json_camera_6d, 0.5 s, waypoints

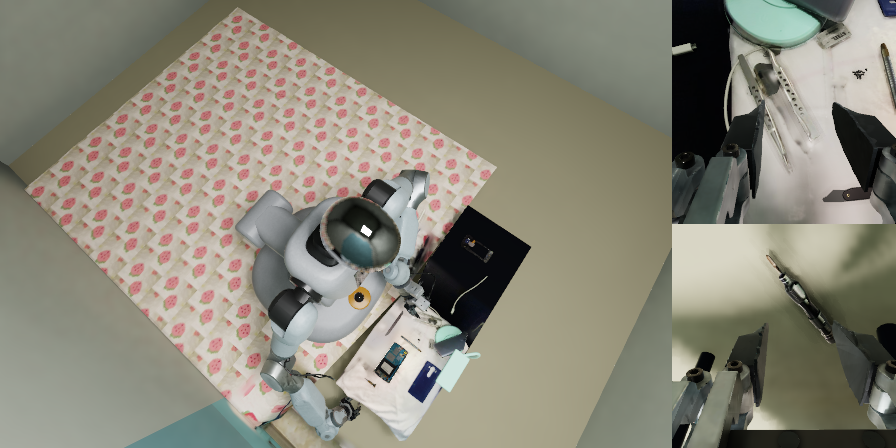R 97 819 1589, 45 16 88, -49 -78 39, 41. L 366 380 1464, 47 67 58, -69 69 -23, 41. Camera 1836, 0 -32 -95
{"right": {"position": [0.097, 0.819, 1.589], "rotation": [-0.750, 0.606, 0.267, -0.490, -0.779, 0.392], "gripper": 0.041}, "left": {"position": [0.366, 0.380, 1.464], "rotation": [0.546, 0.291, -0.786, -0.692, 0.685, -0.227], "gripper": 0.041}}

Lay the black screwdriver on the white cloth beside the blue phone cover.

{"right": {"position": [0.101, 0.823, 1.598], "rotation": [-0.622, 0.773, 0.128, -0.683, -0.615, 0.395], "gripper": 0.043}, "left": {"position": [0.366, 0.380, 1.464], "rotation": [0.546, 0.291, -0.786, -0.692, 0.685, -0.227], "gripper": 0.042}}
